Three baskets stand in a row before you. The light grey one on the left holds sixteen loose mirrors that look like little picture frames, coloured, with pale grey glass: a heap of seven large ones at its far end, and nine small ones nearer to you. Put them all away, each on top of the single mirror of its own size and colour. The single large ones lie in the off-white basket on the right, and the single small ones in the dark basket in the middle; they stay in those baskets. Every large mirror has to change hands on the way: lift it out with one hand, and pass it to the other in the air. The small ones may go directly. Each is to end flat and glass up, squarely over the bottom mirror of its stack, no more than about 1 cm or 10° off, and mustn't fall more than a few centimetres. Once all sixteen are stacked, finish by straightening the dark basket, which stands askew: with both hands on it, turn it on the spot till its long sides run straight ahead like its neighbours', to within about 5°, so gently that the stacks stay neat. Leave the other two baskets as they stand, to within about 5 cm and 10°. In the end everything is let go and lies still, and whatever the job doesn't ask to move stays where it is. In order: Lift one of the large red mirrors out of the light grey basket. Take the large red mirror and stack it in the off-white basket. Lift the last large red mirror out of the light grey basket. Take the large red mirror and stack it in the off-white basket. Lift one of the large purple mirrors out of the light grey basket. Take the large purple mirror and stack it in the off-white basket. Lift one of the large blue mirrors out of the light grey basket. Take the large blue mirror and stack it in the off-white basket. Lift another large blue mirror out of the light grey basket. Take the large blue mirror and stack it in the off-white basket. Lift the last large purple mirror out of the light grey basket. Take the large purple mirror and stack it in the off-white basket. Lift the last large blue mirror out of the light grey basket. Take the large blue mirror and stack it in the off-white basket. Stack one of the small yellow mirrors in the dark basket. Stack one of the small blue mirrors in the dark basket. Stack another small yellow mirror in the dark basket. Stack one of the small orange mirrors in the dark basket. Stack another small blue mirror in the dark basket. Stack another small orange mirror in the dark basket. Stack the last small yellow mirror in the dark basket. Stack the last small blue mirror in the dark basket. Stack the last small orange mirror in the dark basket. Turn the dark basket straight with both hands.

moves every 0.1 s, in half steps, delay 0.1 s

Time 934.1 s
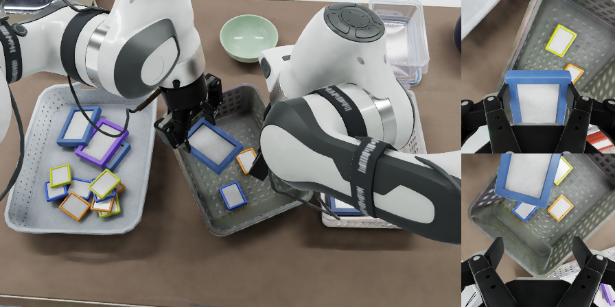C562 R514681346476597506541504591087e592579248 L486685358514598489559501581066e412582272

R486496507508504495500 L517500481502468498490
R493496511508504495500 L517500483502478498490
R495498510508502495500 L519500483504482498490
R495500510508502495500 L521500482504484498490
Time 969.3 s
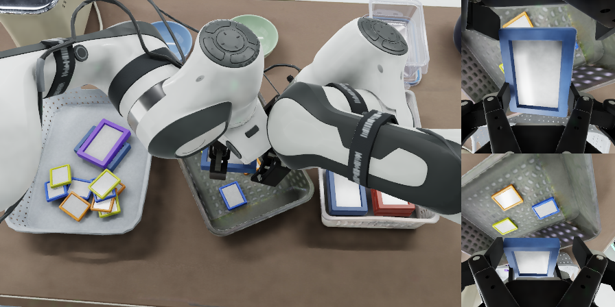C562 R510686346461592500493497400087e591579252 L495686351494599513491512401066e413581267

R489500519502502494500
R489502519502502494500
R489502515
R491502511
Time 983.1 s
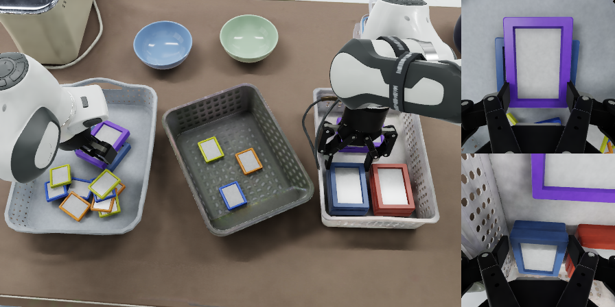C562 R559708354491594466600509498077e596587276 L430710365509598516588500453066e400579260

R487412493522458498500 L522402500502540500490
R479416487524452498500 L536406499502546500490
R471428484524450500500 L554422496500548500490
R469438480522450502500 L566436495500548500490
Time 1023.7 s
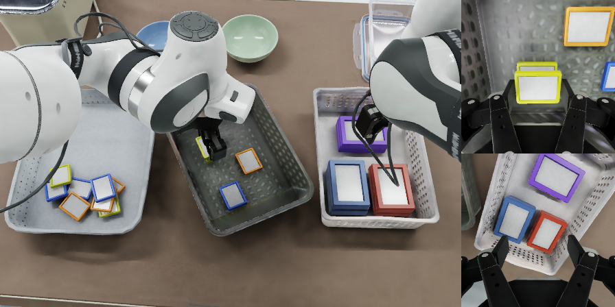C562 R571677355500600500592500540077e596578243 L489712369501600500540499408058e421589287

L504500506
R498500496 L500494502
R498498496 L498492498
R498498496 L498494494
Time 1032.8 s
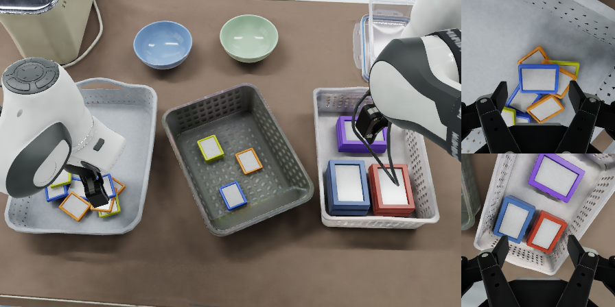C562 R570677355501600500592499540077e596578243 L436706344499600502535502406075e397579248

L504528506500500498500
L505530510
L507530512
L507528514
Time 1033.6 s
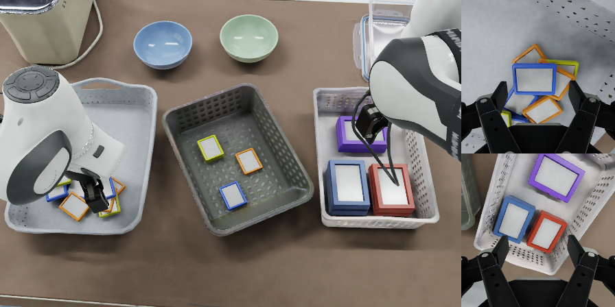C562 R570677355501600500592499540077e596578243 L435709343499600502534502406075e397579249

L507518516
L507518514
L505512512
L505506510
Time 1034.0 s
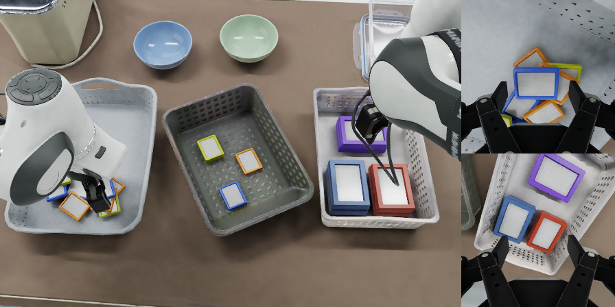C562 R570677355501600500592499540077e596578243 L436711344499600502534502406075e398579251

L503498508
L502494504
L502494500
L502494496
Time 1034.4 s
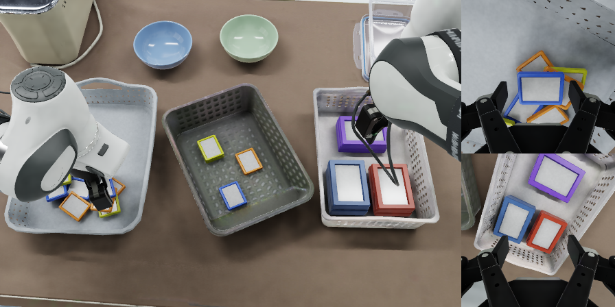C562 R570677355501600500592499540077e596578243 L436711346500600502534502406075e399579253

L502496494
L500496494
L500496494
L500496494
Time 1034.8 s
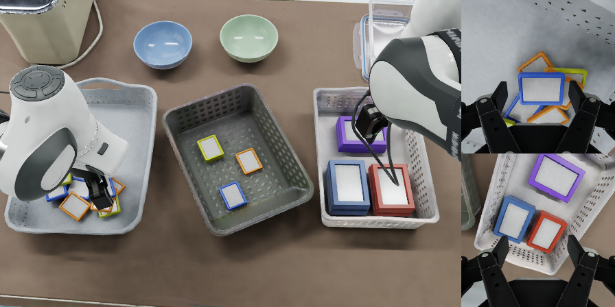C562 R570677355501600500592499540077e596578243 L437711345500600502534501406075e399579253

L500496494
L500496494
L498496494
L498496496
L498496496
L498496498
L498496498
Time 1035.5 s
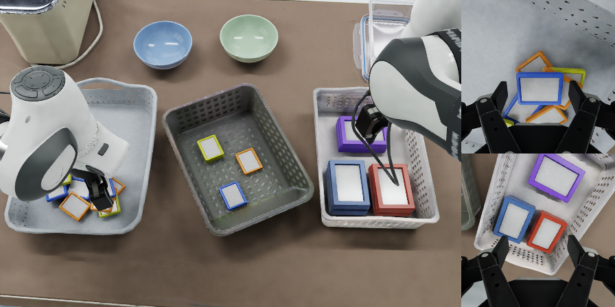C562 R570677355501600500592499540077e596578243 L436711345500600501534501406075e399579253

hold
hold
hold
hold
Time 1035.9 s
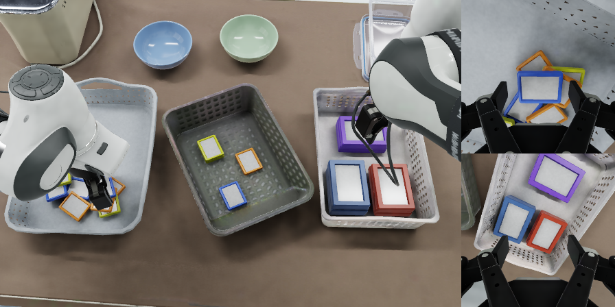C562 R570677355501600500592499540077e596578243 L436711345500600501535501406075e398579252

hold
hold
L500502498500500500466
L500500500500500500466
L500500500500500500467
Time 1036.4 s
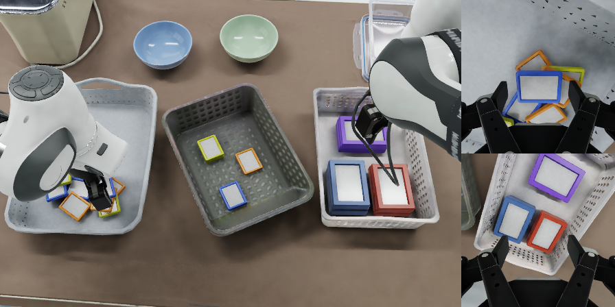C562 R570677355501600500592499540077e596578243 L436711345500600501535501406060e398579252

L500500500500500500482
L500500500500500500484
L500500500500500500484
L502474500500500500484
L504446500
L524408500
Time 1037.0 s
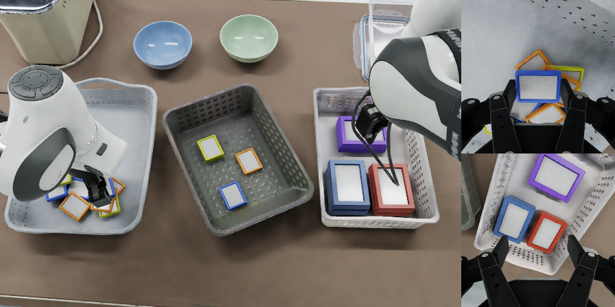C562 R570677355501600500592499540077e596578243 L436710344500600501535501406057e397579250

L546378501
L572392503500496500490
L588418502
L598450503500492502490
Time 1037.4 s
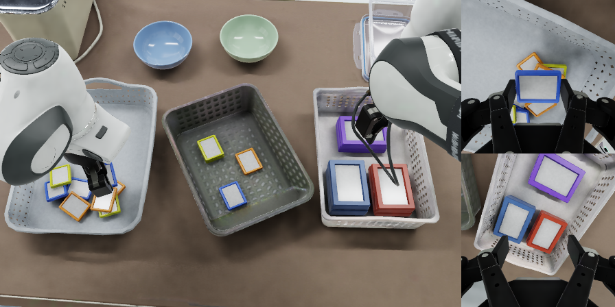C562 R570677355501600500592499540077e596578243 L443693344501600501533501406057e395580244

L575480505498492504490
L577496507498492504490
L583506512496492504490
L599512513494492504490
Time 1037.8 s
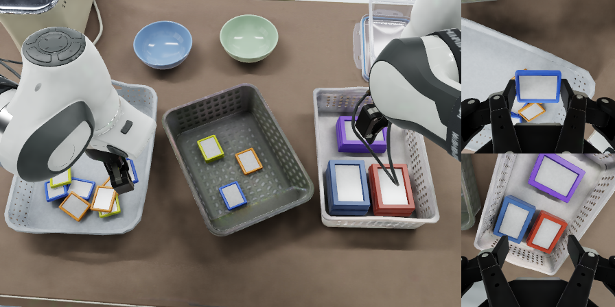C562 R570677355501600500592499540077e596578243 L454689342502600503534502406057e396580244

L585514516494492504490
L591516518494492504490
L595516517494492504490
L607514514494492502490
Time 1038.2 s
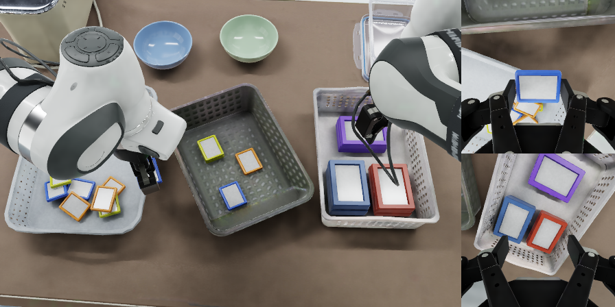C562 R570677355501600500592499540077e596578243 L465689342501600502534502406057e399579249

L589514514494492502490
L593516513494492502490
L597518513494490504490
L607520512494490504490
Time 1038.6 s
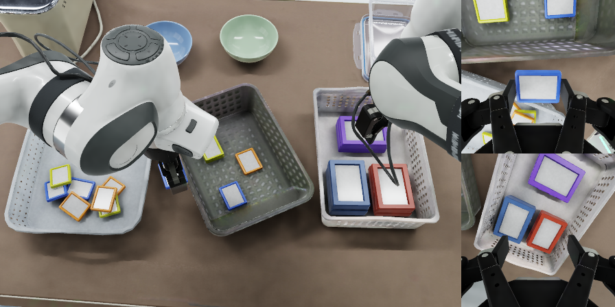C562 R570677355501600500592499540077e596578243 L476689342501600502535501406057e404579254

L591520512496492504490
L589536514496492504490
L587550516496492504490
L593560517496492504490
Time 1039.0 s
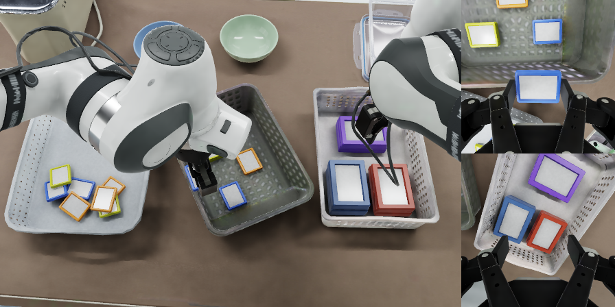C562 R570677355501600500592499540077e596578243 L488690341502600500537499407057e409580261

L578552521498494504490
L566566523500494504490
L552574526502494506490
L542578527504494506490
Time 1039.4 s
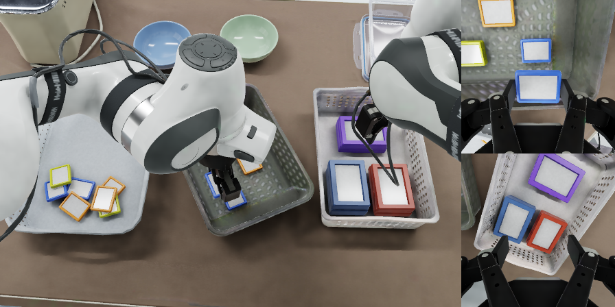C562 R570677355501600500592499540077e596578243 L496696340501600497538497408057e414581267

L540574523504494504490
L538566521504496504490
L532556522504496504490
L528548520504496504490
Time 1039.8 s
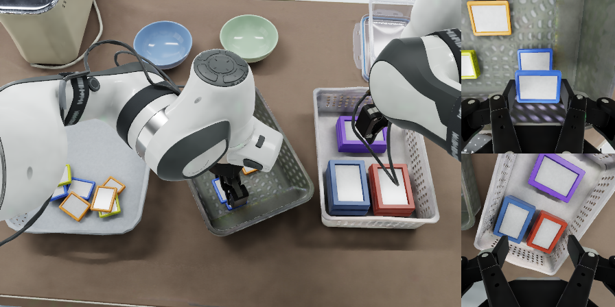C562 R570677355501600500592499540077e596578243 L498704341500600497539497408057e417583272

L526544520504496502490
L524542520504496502490
L521544519506496502490
L519544519506496504490
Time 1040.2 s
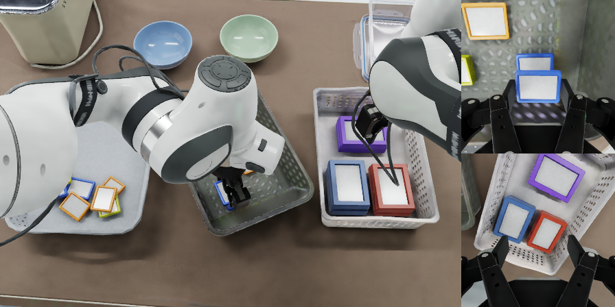C562 R570677355501600500592499540077e596578243 L499706341501600497539497408057e418584274

L519544517504496504490
L519538515
L519532515
L519528517506498502490
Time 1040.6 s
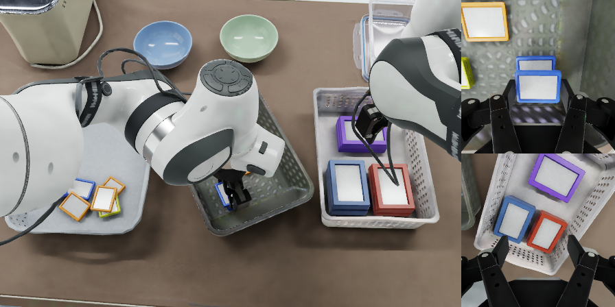C562 R570677355501600500592499540077e596578243 L499709341500600497539497408057e419584275

L519526517506498502490
L519526517506498502490
L517524511
L513518509
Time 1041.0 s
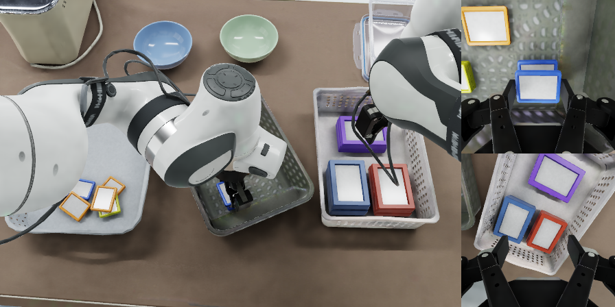C562 R570677355501600500592499540077e596578243 L500711342500600499539499408057e420585277

L509510507
L503500508
L498496504
L494494502
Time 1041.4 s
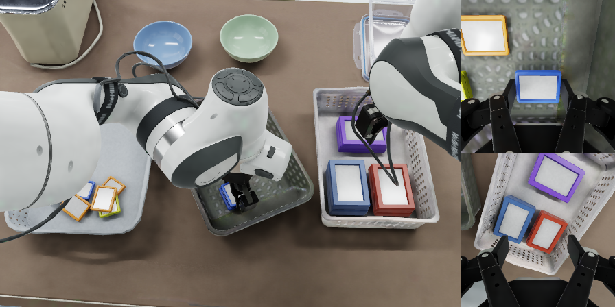C562 R570677355501600500592499540077e596578243 L502713343500600499540500408057e422586279

L492494499
L494496496
L494496496
L494496496
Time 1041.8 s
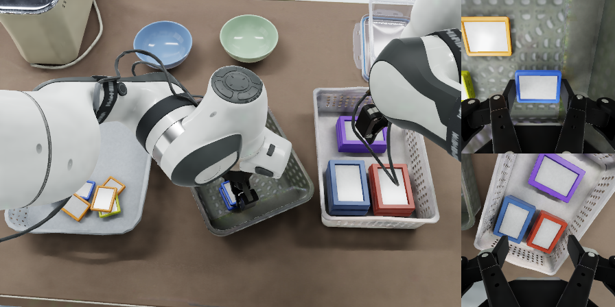C562 R570677355501600500592499540077e596578243 L502712344500600499540500408057e422586279

L494496496
L494496496
L494496496
L492502495
L490508495
L490510495
L492508495
L496504498
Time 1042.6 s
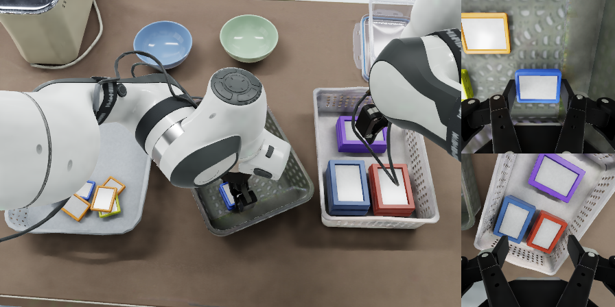C562 R570677355501600500592499540077e596578243 L501713343499600499540499408057e422586279

hold
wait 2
L500504500
L500508500
L498508500
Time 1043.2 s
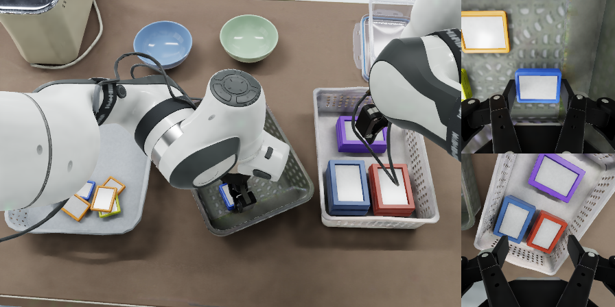C562 R570677355501600500592499540077e596578243 L501714343499600499540500408057e422586279

L500506502
L500504502500500500514
L500504502500498500513
L500504500500498500513
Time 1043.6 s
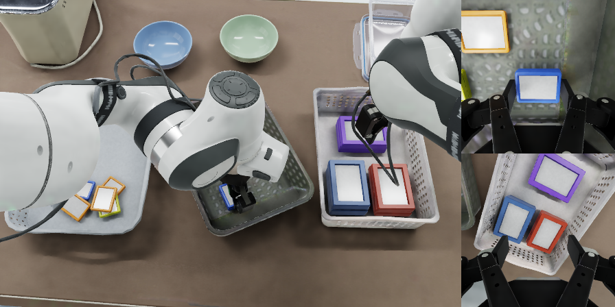C562 R570677355501600500592499540077e596578243 L501714343499600499540500408063e422586279

L500504500500498500507
hold
hold
hold
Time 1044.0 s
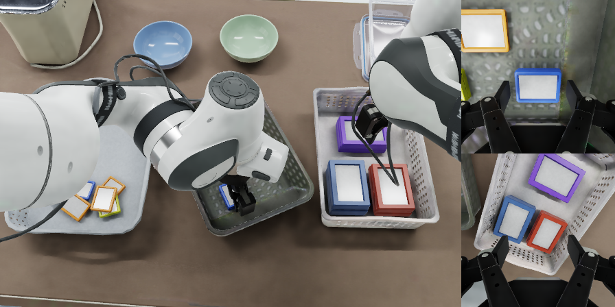C562 R570677355501600500592499540077e596578243 L501714343499600499540500408070e422586279

hold
L500474502
L500446502
L492404503496502498500
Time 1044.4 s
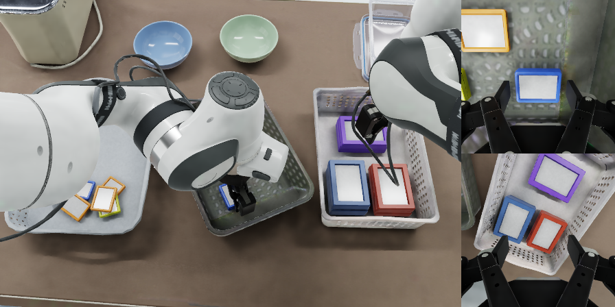C562 R570677355501600500592499540077e596578243 L501713343500600500541500409070e421585278

L480368501492504499500
L446360502488506497500
L418368502483508493500
L402410501483508491505
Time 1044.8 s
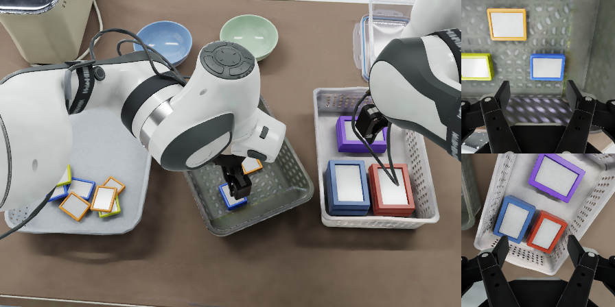C562 R570677355501600500592499540077e596578243 L495696346499600499540500408070e416583271

L398448501483506491505
L401478495483506491505
L433492487485506493500
L437496486485508491500
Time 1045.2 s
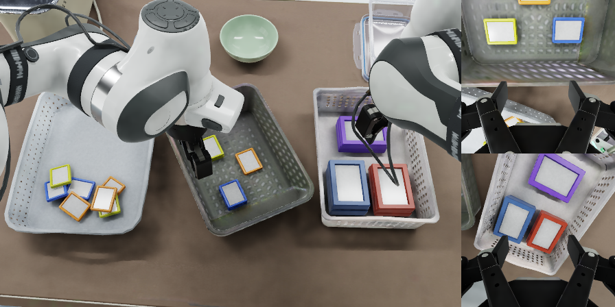C562 R570677355501600500592499540077e596578243 L479690350500600496540496408075e409580265

L437492486485508491500
L423490489483508491500
L439488488485506491500
L437486488487506489500
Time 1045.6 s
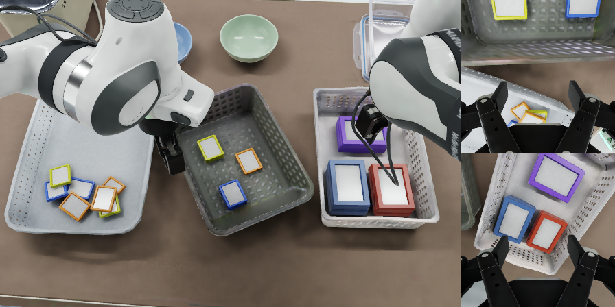C562 R570677355501600500592499540077e596578243 L467691352500600492539493408075e407580263

L435486489487508489500
L425486489485508487500
L443486488487506487500
L441486490487506487500
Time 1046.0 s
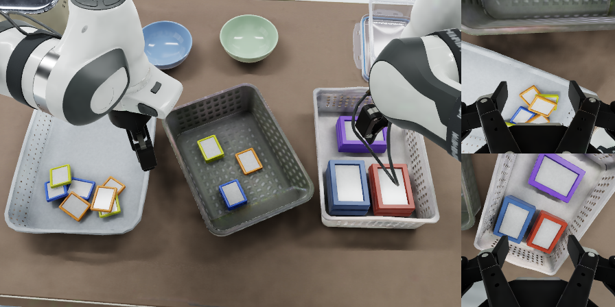C562 R570677355501600500592499540077e596578243 L456691354500599489538489408075e404580261

L439486490487506487500
L429486493487508487500
L447486492489506487500
L443486492489506487500
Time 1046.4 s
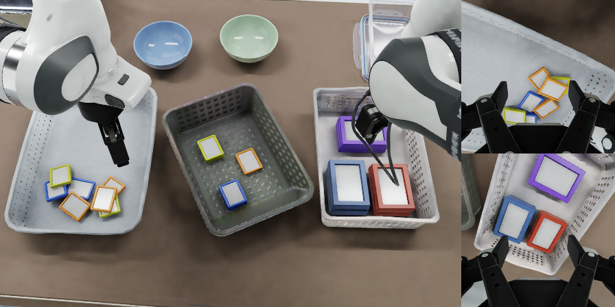C562 R570677355501600500592499540077e596578243 L444691355501599486537486408075e403579261

L441486492487508487500
L429486495487508487500
L445486494489508489500
L442488498491508489500
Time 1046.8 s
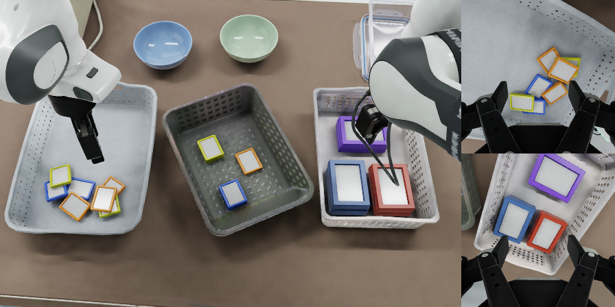C562 R570677355501600500592499540077e596578243 L433691357503598482536482408075e401579261

L440490498489508489500
L428492501489508489500
L444492500491508491500
L446510498491508491500
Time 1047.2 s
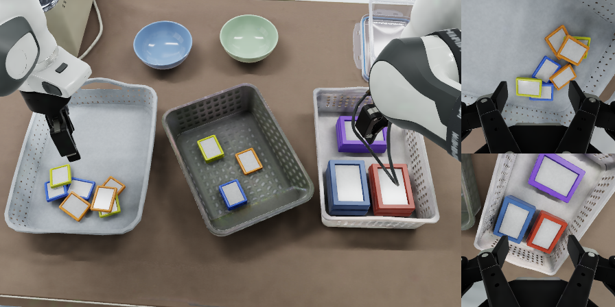C562 R570677355501600500592499540077e596578243 L422691357505598479535479409075e400579261

L450528496489510493500
L449542492487510493500
L458544495489510493500
L472548496492510495500
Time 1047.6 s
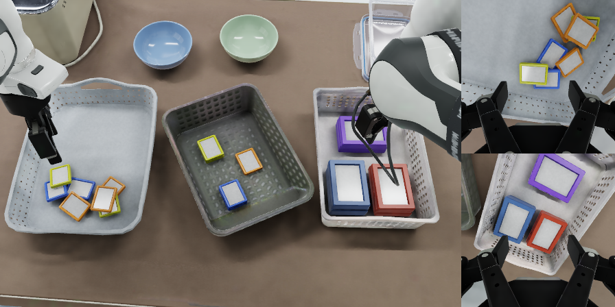C562 R570677355501600500592499540077e596578243 L414695356507597476534475409075e399580263

L488546499494510494500
L498544498496508494500
L502538500498508494500
L502532500498508494500
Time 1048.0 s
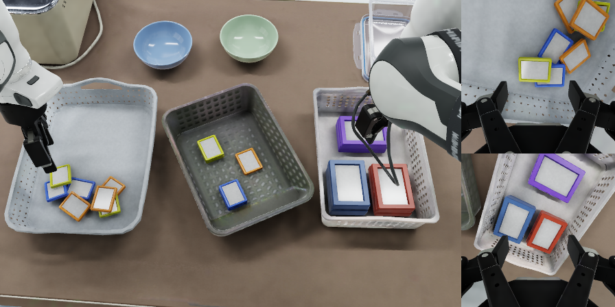C562 R570677355501600500592499540077e596578243 L412701354507596473533473410075e399580266

L502528502500506494500
L502524502500506494500
L502524502500506494500
L502524502498506494500
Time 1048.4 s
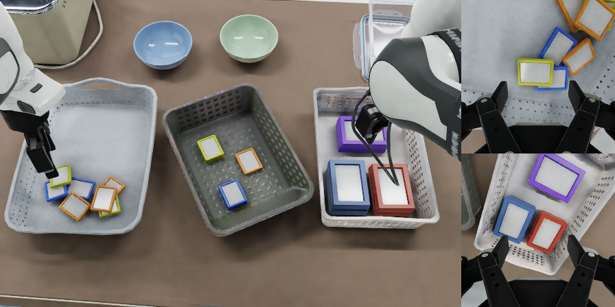C562 R570677355501600500592499540077e596578243 L412704353506596473533473410075e399580267

L502520504498506494500
L502516506498506494500
L505510508500506494500
L505508508499506492500
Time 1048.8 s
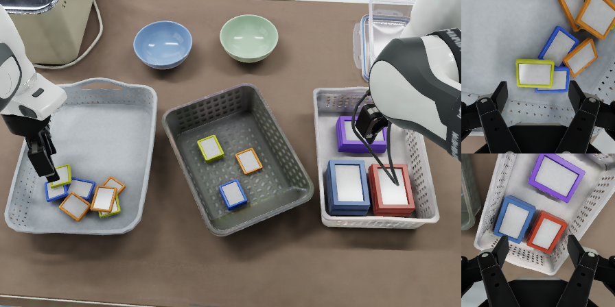C562 R570677355501600500592499540077e596578243 L412706353506596473533472410075e399580268

L505506508499506492500
L505506508499506492500
L505504508500504494500
L507504508500502494500
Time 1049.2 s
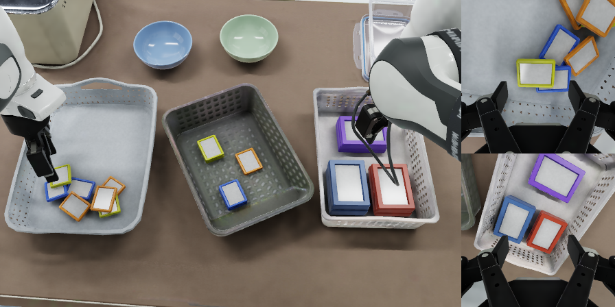C562 R570677355501600500592499540077e596578243 L411707353506596473530472409075e399580268

L510500505
L510498505
L506496506
L504496504
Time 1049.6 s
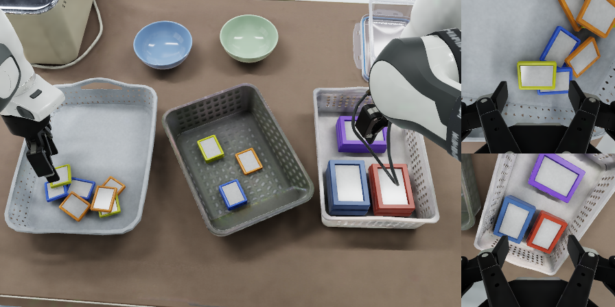C562 R570677355501600500592499540077e596578243 L412707354508596473529472409075e400580269

L504498502
hold
hold
hold
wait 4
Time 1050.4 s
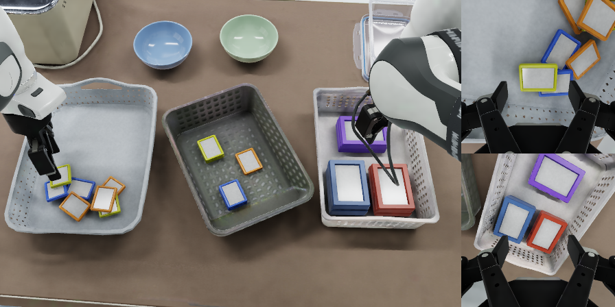C562 R570677355501600500592499540077e596578243 L412707354509596473529472409075e400580270

L500510494
L499518492
L501526492
L501522492
L502524494
L502524496
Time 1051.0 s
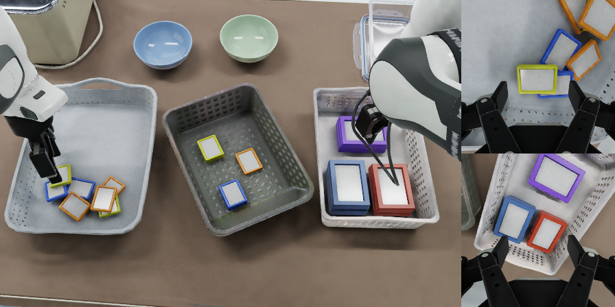C562 R570677355501600500592499540077e596578243 L412710353508595471529470409075e400581271

L500524496
L500526494
L500526494
L502520494
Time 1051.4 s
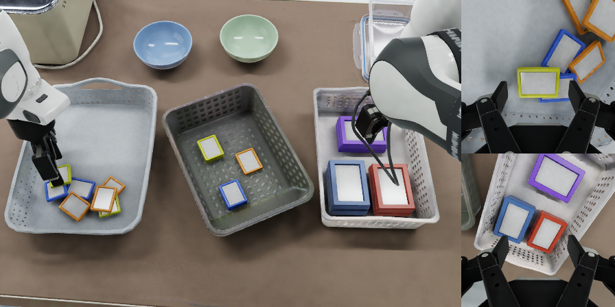C562 R570677355501600500592499540077e596578243 L412712353508595471530470410075e400581272

L502514496
L502510496
L500508498
L500506498
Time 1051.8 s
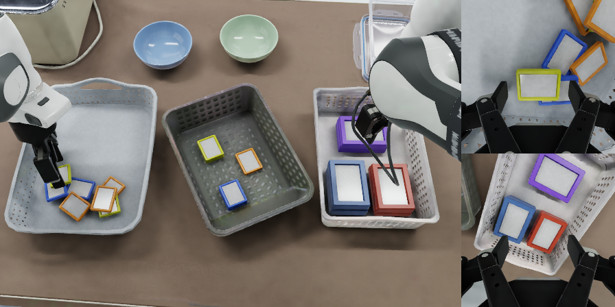C562 R570677355501600500592499540077e596578243 L413713353508595471530470409075e400581273

L500506496
L500502496
hold
L502496498
